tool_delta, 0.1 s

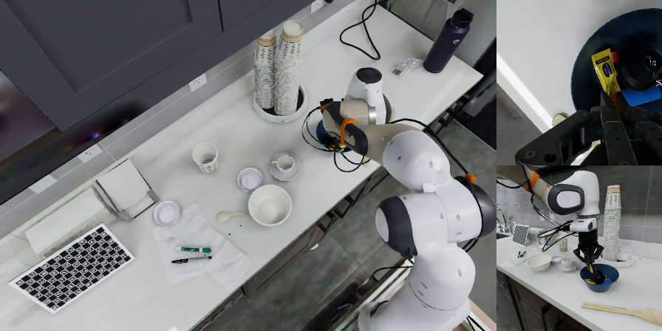R 298 1128 657, 0 100 0, -10 0 99, 7. Camera 1241, -4 90 44, 100 5 0

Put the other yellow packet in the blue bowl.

R501501501500500499493
